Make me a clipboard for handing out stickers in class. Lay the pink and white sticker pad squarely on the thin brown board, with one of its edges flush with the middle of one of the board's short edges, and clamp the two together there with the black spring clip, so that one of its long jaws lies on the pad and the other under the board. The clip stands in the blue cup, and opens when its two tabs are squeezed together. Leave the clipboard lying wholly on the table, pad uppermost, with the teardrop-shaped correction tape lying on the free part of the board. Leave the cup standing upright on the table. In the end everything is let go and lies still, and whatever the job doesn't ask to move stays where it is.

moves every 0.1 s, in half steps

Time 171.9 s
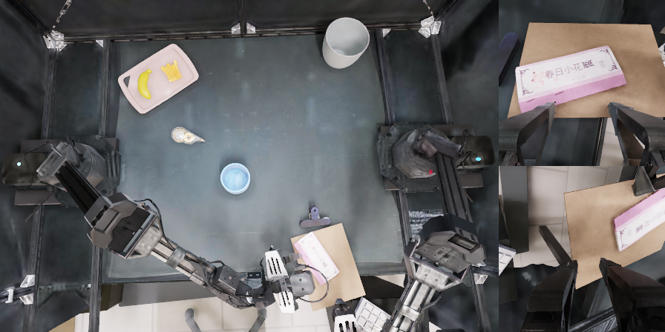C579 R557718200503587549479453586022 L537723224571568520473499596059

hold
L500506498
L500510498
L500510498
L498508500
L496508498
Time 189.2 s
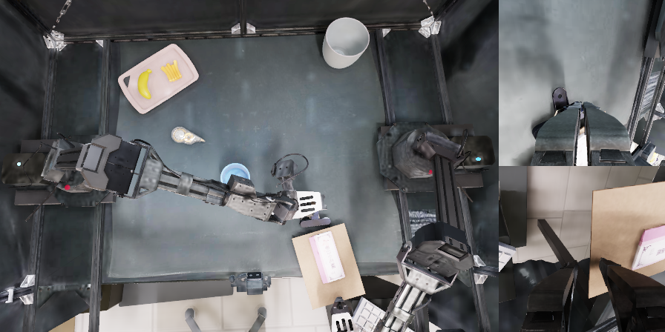C579 R560728199507586551475452584022 L545716263566575507425566490000

R498494504 L502532504
R498494502 L500534504
R498494502 L498534502
R498494502 L496538504
R498498504 L494542500
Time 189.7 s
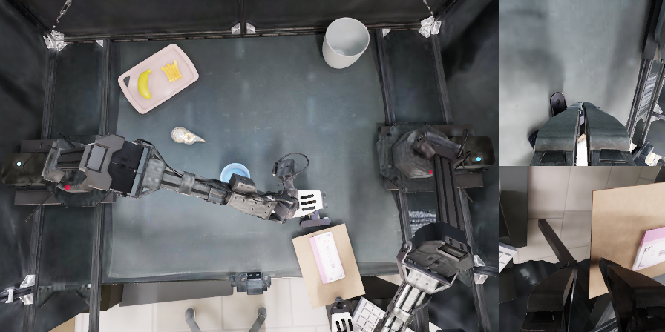C579 R560728199507586550475453584022 L547717264567574507427567490000

R498498504 L492546500
R498496504 L490542499502500506500
R498496504 L490534495
R498494504 L490530495502502506500
R498494504 L490528493
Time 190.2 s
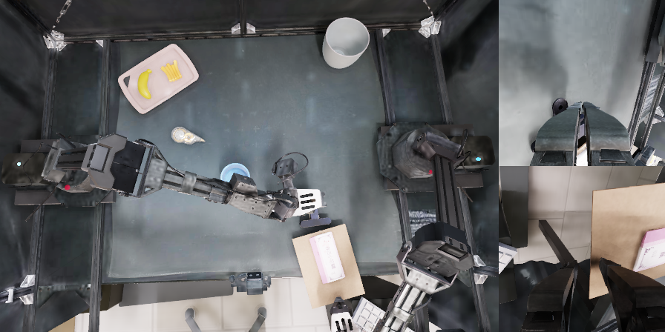C579 R560728199507586550475453584022 L546719265567574507427567490000

R498494504 L490530493502502506500
R498494502 L494522496
R496494502 L498510496
R498494500 L498506496
R498494498 L500502494
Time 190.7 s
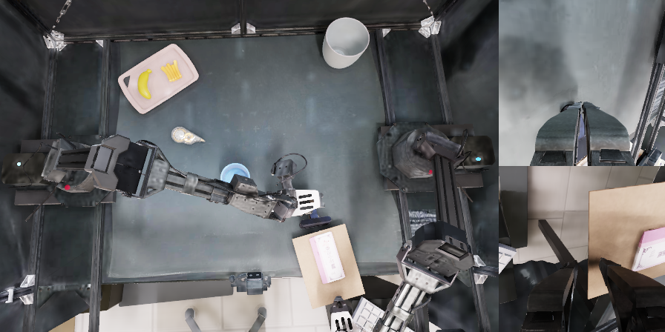C579 R560728200507586550475453585022 L546722265565576507425566490000

L498502494
L500498496
L500498496
L500498496
L500498496
L500498496
L500500496
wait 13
L502496502
hold
L502496502
hold
hold
hold
hold
hold
R500500502
R500500504
R498498504
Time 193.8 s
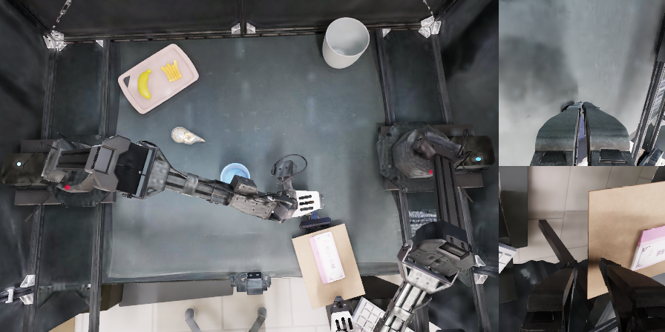C579 R560728200507586550475453585022 L546723264565576507425565491000

R498498504
R498498506
R496498508
R496500506
R496498506
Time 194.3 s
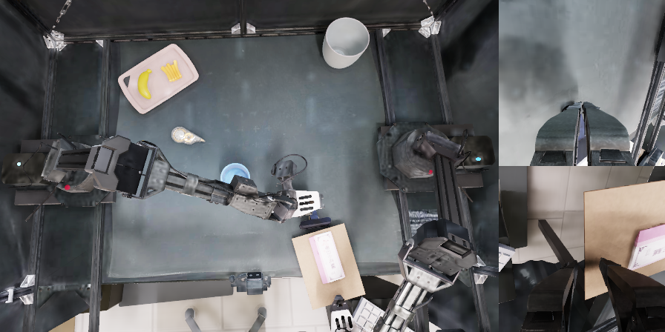C579 R560727201507586550476453585022 L546723264565576507425565491000

R498500506
R498498508
R496500506
R496502504
hold
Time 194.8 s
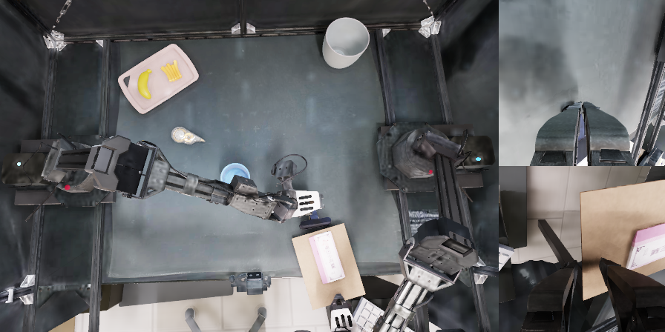C579 R560727201507586550476453585022 L546723264565576507425565491000

hold
R498500504
R498500502
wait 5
R500500500
hold
R500500504
R500500506
R498498506
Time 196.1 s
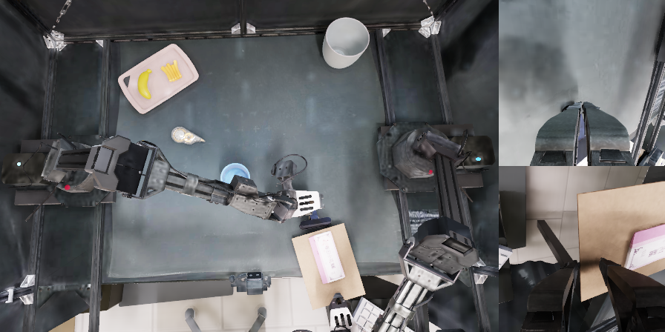C579 R559727202507586550475453585022 L546723264565576507425565491000

R498500506
R498500506
R498500506
R496500508
R498500508
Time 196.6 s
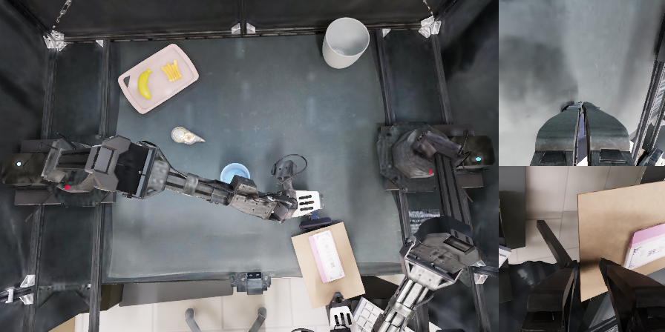C579 R559726203507586550475453585022 L546723264565576507425565491000

R498502506
R498500506
R498502506
R500502504
R498502504
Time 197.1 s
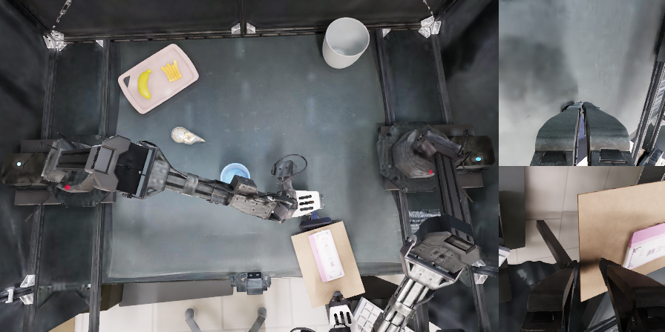C579 R559726203507586550475453585022 L546723264565576507425565491000

R498502504
R500502504
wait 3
R500500502
R498500502
R498500502
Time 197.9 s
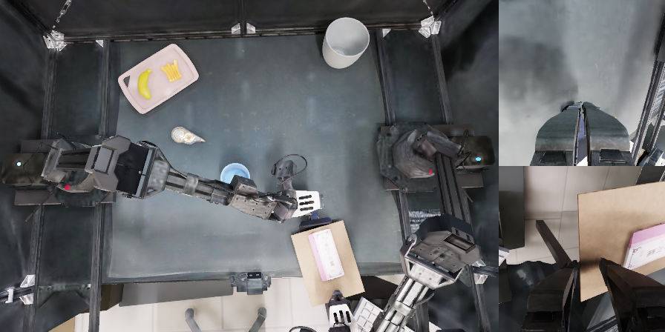C579 R559726204507586550475453585022 L546723264565576507425565491000

R498500504
R496498504
R496498504
R496500504
R498500506
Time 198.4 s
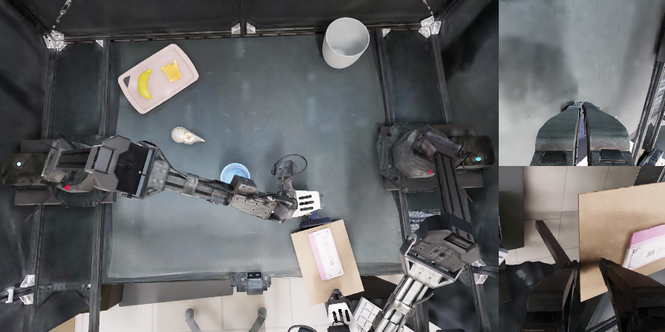C579 R558726205507586550476453585022 L546723264565576507425565491000

R496500506
R498500504
R496500506
R496500506
R498500504
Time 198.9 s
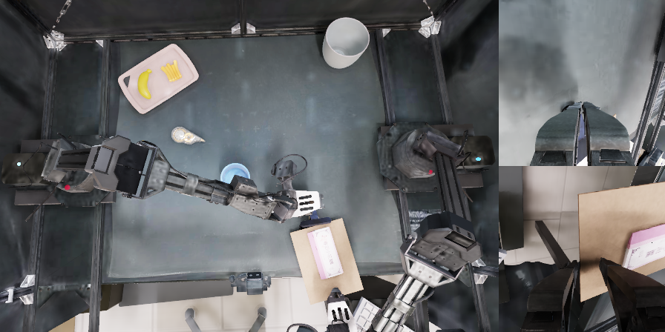C579 R558726205507586550476453585022 L546723264565576507425565491000

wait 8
R500498500
R498496502
R498496502
R498494502
R498494502
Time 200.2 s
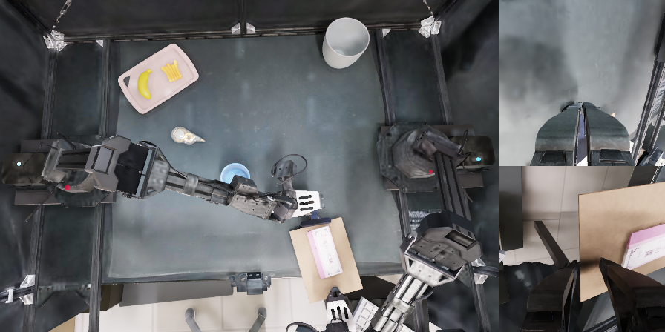C579 R557726206507586550476453585022 L546723264565576507425565491000

R498496502
R498498502
R498496502
R496498502
R498496502
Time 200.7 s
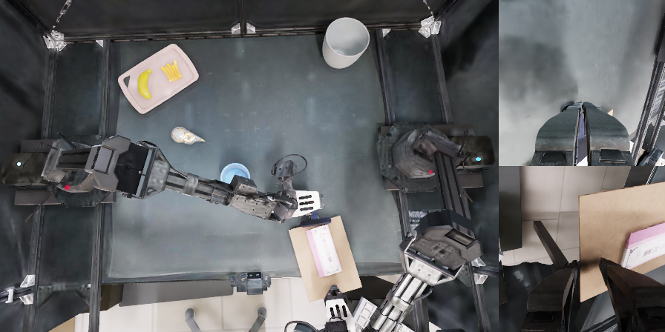C579 R557726207507586550476453585022 L546723264565576507425565491000

R498498500
R498498500
R500498500
R498496502
R498496502
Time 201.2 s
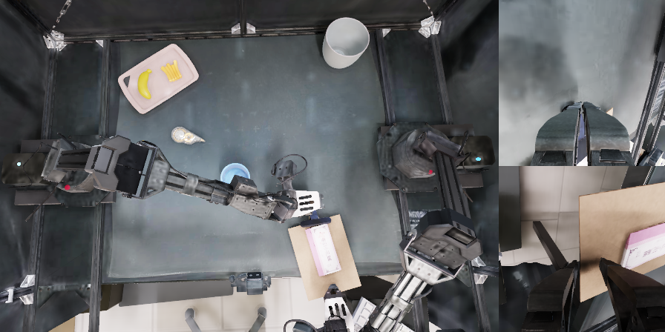C579 R556726208507586550476453585022 L546723264565576507425565491000

R498498502
R496496500
R498498500
hold
hold
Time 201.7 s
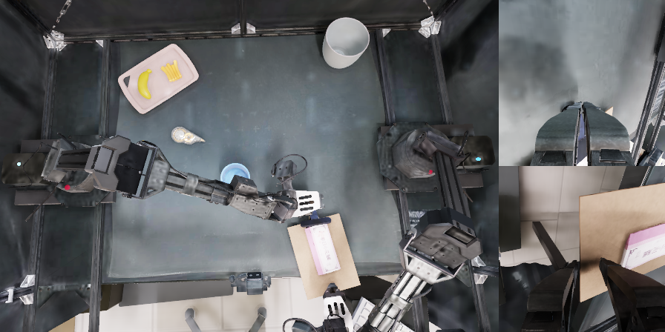C579 R555726209507586550476453585022 L546723264565576507425565491000

R500496498
hold
R498496498
R502496498
R502498498
hold
R500498496
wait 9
R503492488
R505486476
R502480494496498504509
R501480518490494507509
R493484548479492515517
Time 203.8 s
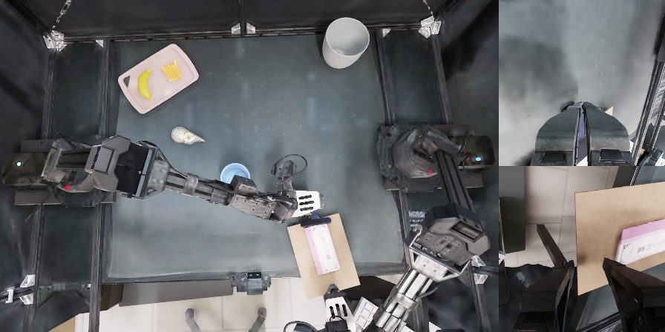C579 R555721208503589545476457587032 L546723264565576507425565491000

R484490563473492519513
R485498555479494515507
R487512547485496509505
R494524544490496507500
R496520534494496506500
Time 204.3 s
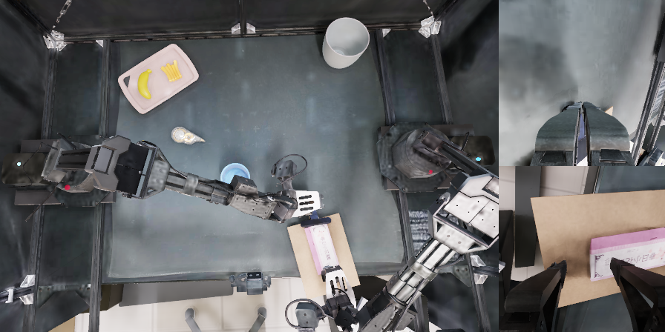C579 R551720217493595532476468592046 L546723264565576507425565491000

R498514528
R499510524
R499508522
R499506524
R501506524
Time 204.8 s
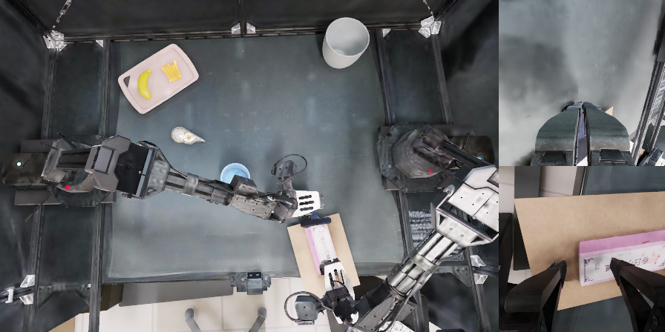C579 R550721221491595530476469592046 L546723264565576507425565491000

R501508524
R503508522
R501508522
R501508522
R501508524
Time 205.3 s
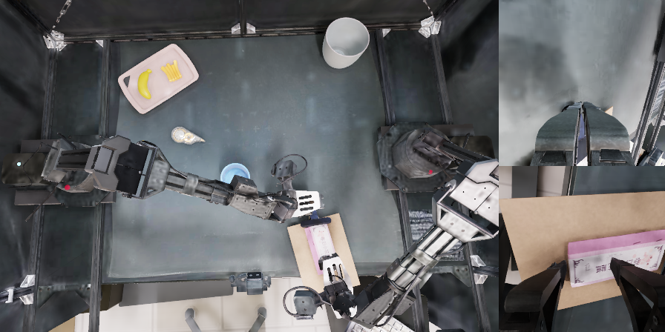C579 R550720224490595530476469592046 L546723264565576507425565491000

R499508524
R501508518
R503510514
R505510510
R503510510
R505512510
R503510510
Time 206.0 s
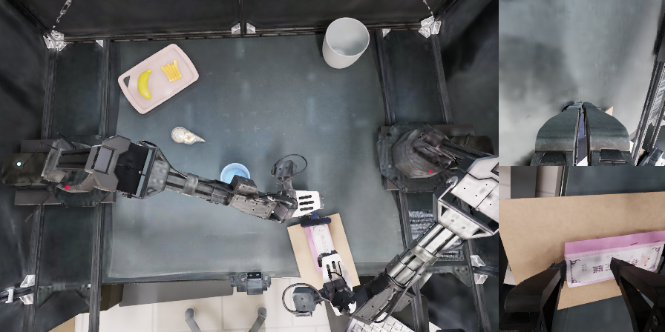C579 R549720225490595530476469592046 L546723264565576507425565491000

R506510508
R504510508
R504510506
R504510506
R504508506
R502508506
R504508506
R502508506
R504508506
R504508506
R502508506
R504508506
R504506504
R504508504
R504508504
R504508504
R502506506
R504506504
R502506504
R504508508
R504508504
R502508504
R504506504
R502508506
R504508504
R504508504
R502506504
R504508506
R502508506
R502506508
R501506510
R499504514
R497504516
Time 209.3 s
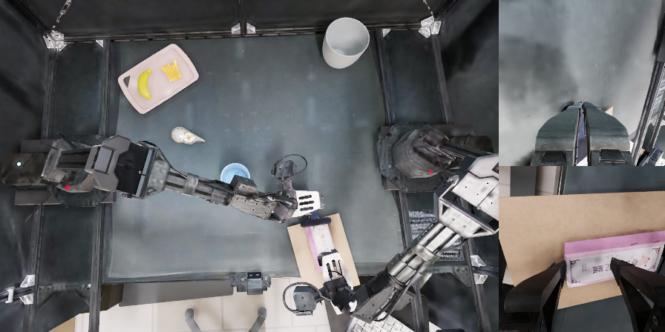C579 R549720226490595529475469592046 L546723264565576507425565491000

R497504514
R497504510
R497504510
R497506510
R498504508
R498506506
R497506510
R498504508
R498504508
R498504506
R498504506
R498504508
R498504508
R498506508
R498504506
R498504506
R498504508
R498504508
R497504510
R495504512
R495504512
R495504510
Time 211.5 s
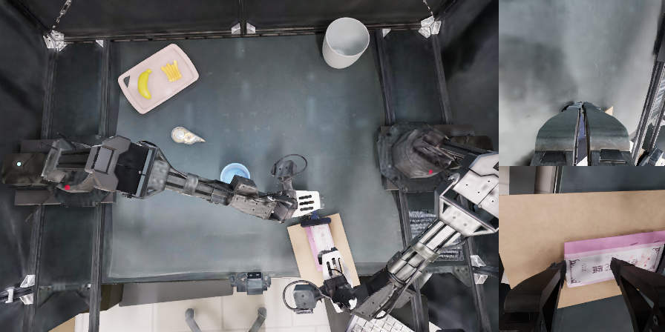C579 R549720227490595529475469592046 L546723264565576507425565491000

R495506510
R495506510
R495504510
R495504510
R495504510
R495504510
R496506508
R495504510
R495504510
R495504510
R496506508
R495504510
R495504510
R495504510
R495504510
R497506510
R495504510
R496504508
R495504510
R496504508
R496502506
R498500504
R500500504
R500500502
L498494500
L500486500
R496500498 L498472500
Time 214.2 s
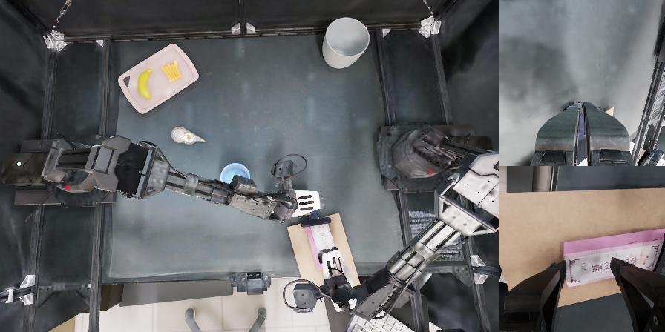C579 R550720228491595531475468591046 L545723265564576507424565491000

L496456500
R496500496 L492428502500502496500
R496502498 L486408499502506494500
R496502496 L488422501502506494500
R498502496 L484424505506514492500
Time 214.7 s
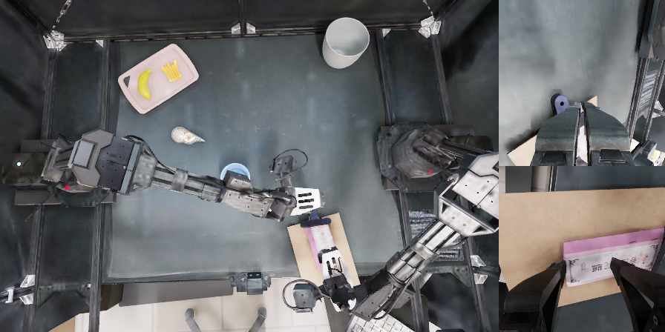C579 R550720228491595531475468591046 L543712265565575507425566494000

R498500496 L475424515511520491500
L473416519511522489500
R500500494 L470412526511522485500
R503500488 L466414528513522485500
R505500486 L468420530513520485500
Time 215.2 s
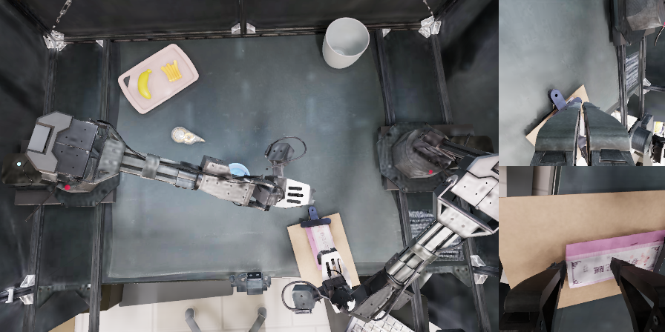C579 R549720227491595531475468591046 L536696268572570501431571516000

R507502488 L463424526513520485500
R507502488 L458424528515520485500
R509504490 L459430526515518487500
R507502490 L456430528517518485500
R505500490 L452436527517518483500
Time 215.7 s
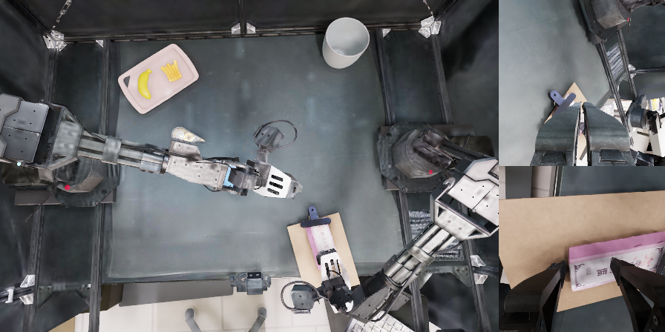C579 R549721227492594532476467591046 L528683273578563498441573534000

R505502490 L455442526515516485500
R507502488 L450444527517516483500
R507502488 L446446527519516483500
R507502488 L453454525517512485500
R507502490 L449456525519512483500
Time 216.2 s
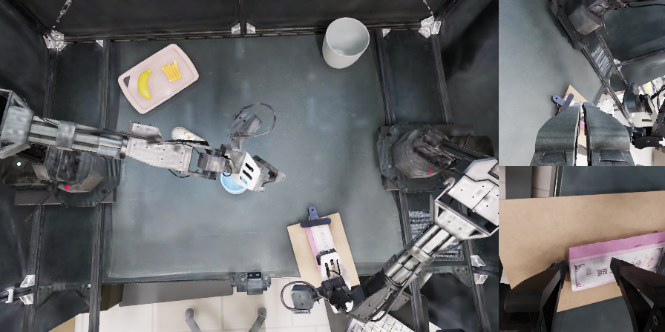C579 R549721227492594532476467591046 L517670278584554495456573552000

R507502490 L442458527523512483500
R507502488 L451464523519512485500
R507502490 L447466525521510485500
R507502490 L438472527523510483500
R507502490 L449476523521508485500
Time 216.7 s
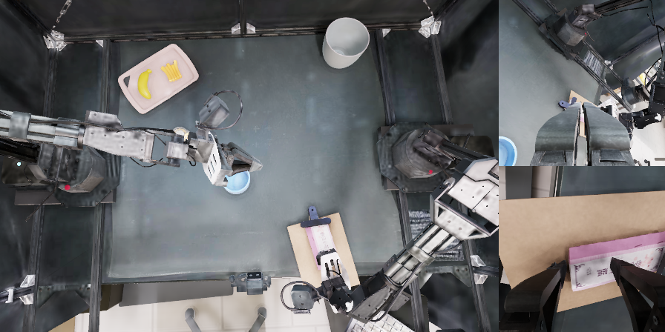C579 R549721227492594532476467591046 L505661283590543495472567568000

R507502490 L447480521523508485500
R507500490 L439482523527508483500
R507502490 L451486521521506485500
R507502490 L449488523523504485500
R507500490 L441492523529506484500
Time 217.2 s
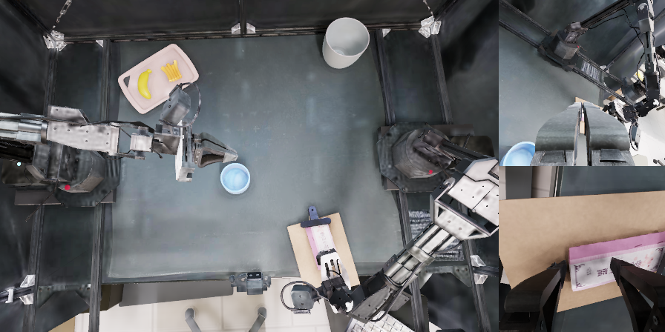C579 R549721227492594532476467591046 L491654287595531496486555583000

R507500490 L453498517523504489500
R507500490 L449500519525502487500
R507502490 L439504521531502486500
R507502490 L457506518521500489500
R507502490 L455510518521498489500
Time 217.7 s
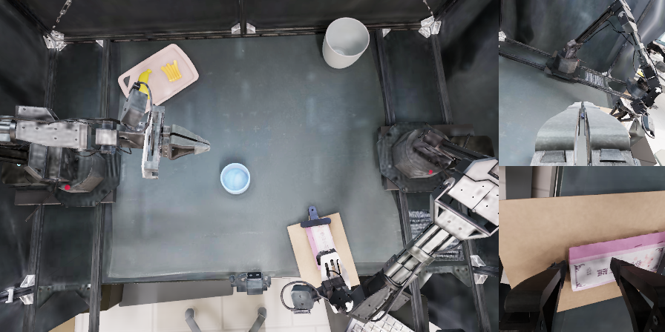C579 R549721227492594532476467591046 L479650291598520498495536593000

R507500490 L445516521527496487500
R507502490 L459514516519496491500
R507502490 L463516518516496493500
R507502490 L463522516518496493500
R507502490 L463522518520494493500
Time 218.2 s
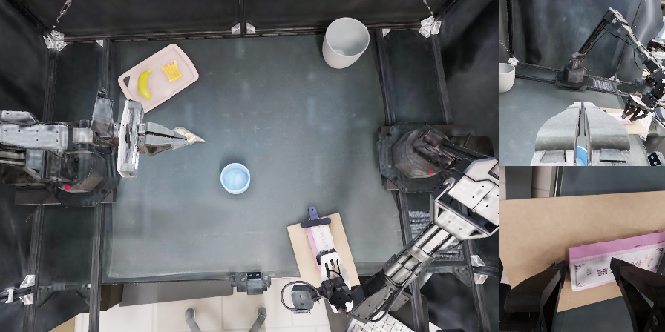C579 R549721227492594532476467591046 L469650294599510502496520598000

R506502492 L477520513512496497500
R507502490 L483518511508496498500
R506502492 L485522513510496501500
R507500490 L485524511510496501500
R507502488 L489524511508496500500
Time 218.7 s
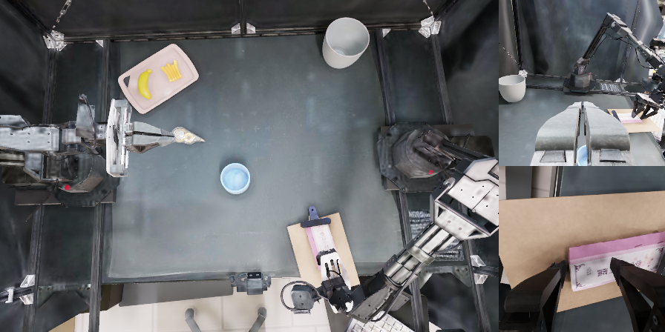C579 R549721227492594532476467591046 L462650295600504504495508600000

R507502490 L491522510506496500500
R507500490 L491520510506496500500
R507500490 L491522510506496502500
R507502490 L495522510504496502500
R507502490 L502520508
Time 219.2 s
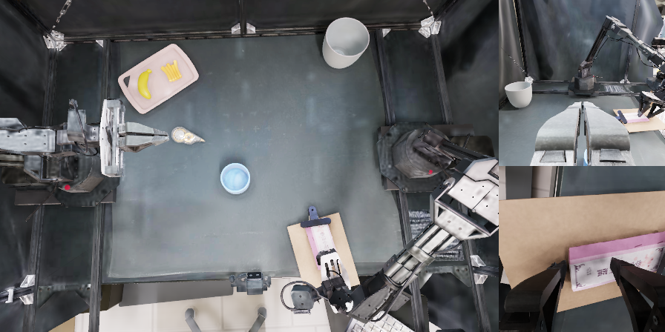C579 R549721227492594532476467591046 L459651296600500506494502600000

R506502492 L506520506
R507502490 L506518506498498506500
R507500490 L508518506498498506500
R507502488 L508520506498498506500
R507500490 L508518504498498506500
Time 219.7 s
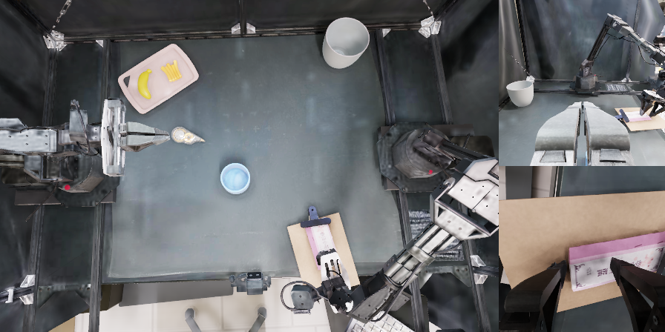C579 R549721227492594532476467591046 L459652297600501507493502600000

R507500490 L504510502
R507500490 L502504500
R507502490
R506502492
R507502490
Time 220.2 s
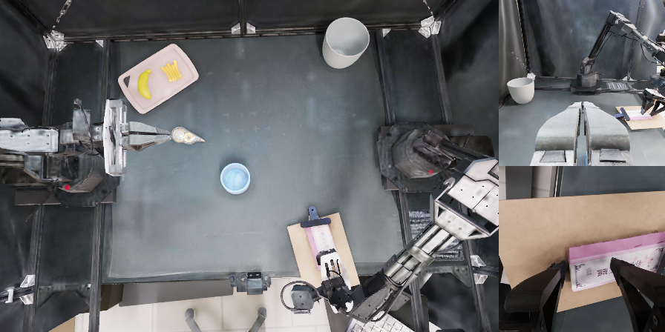C579 R549721227492594532476467591046 L459653298600502508492503600000

R507500490
R507502490
R505500490
R504500496
R502500502
R500500508
R499500514
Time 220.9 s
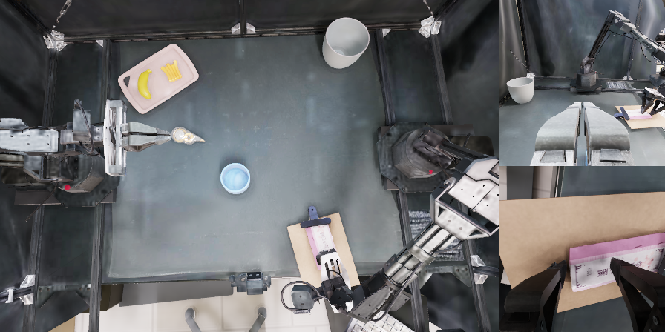C579 R549721227491595531476468592046 L459653297600503507493502600000

R495498522
R492500532
R490498543
R491500550
R493498550
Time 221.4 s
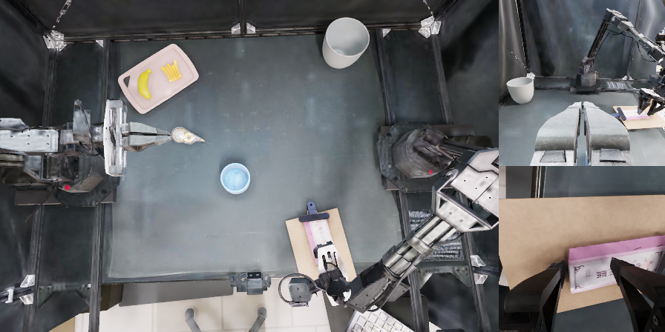C579 R547721231490595529475469592046 L459653297600503507493502600000

R491498552
R493498552
R493498550
R495500548
R495500548
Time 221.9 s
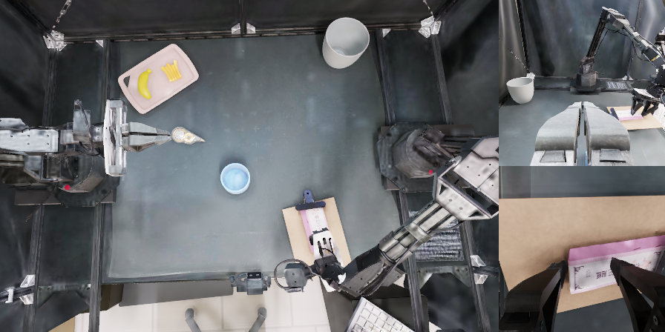C579 R545721239490595530476469592046 L459653297600503507493502600000

R495500548
R495500548
R495500546
R498498542
R500498534
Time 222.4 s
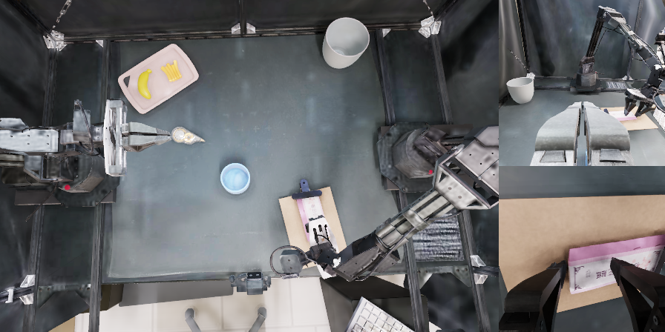C579 R542721246490595530476468592046 L459653297600503507493502600000

R503498524
R505498520
R503500522
R503498522
R501498524
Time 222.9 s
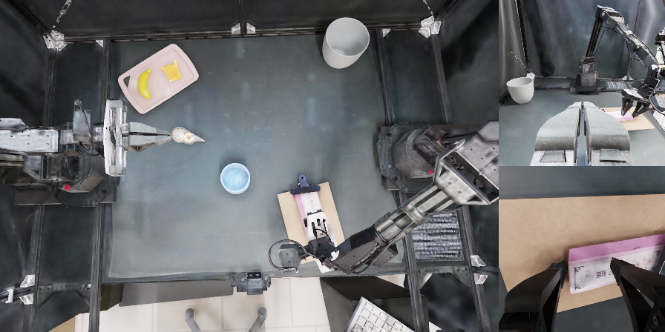C579 R541720250490595530476468592046 L459653297600503507493502600000

R503498522
R503498516
R505498510
R508498506
R508498506
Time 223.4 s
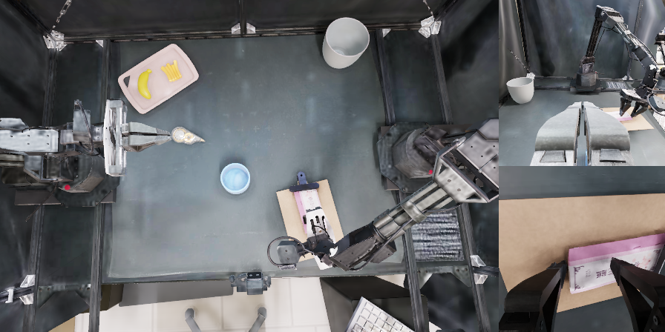C579 R541720252491595531476468592046 L459653297600503507493502600000

R508498506
R506498504
R504498502
hold
hold
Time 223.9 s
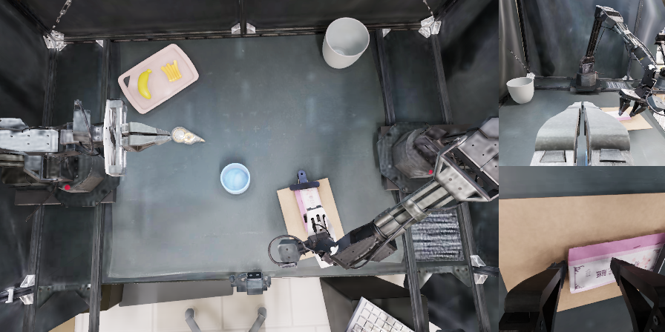C579 R542720253491595531476468591046 L459653297600503507493502600000

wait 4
R502480494 L490474501
R503462488 L480450501
R475442483492504504500 L474434503
R445428475483506511500 L472432502
R421438482479510515500 L482456501
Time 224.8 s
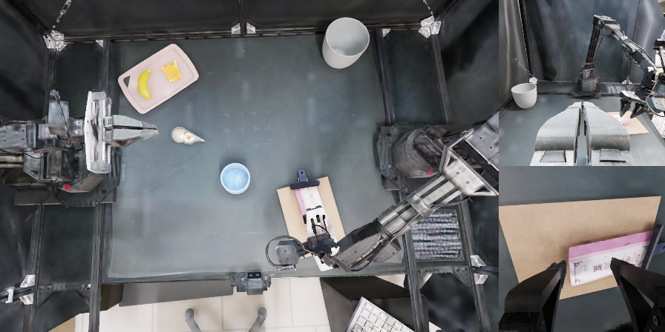C579 R538712251491596528478471593046 L455642297600502508492502600000

R410456493481512515500 L492480500
R406468497483510513500
R432480494487506509500
R432488496489508509500
R424490500489508509500
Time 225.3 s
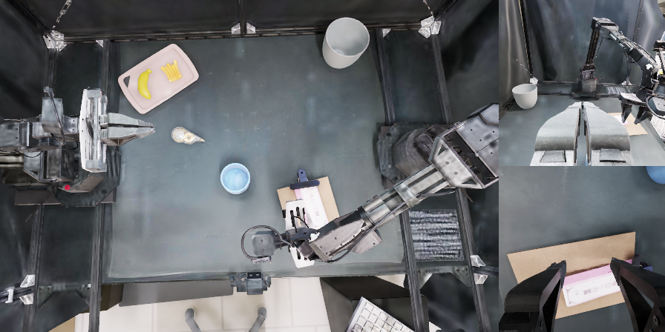C579 R525706252486597520486478596046 L454641297600503508492502600000

R409488507487508511500
R432492506490506507500
R433494512492508508506
R425494510489508509506
R415492517489508511500
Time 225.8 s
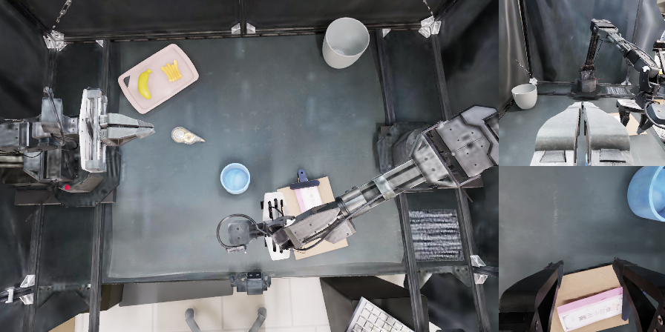C579 R509705256481597514492484598052 L454641297600503508492502600000

R433492516491508510500
R433494518491508510500
R427496520491506510500
R416494527491508512500
R437494523493506510500
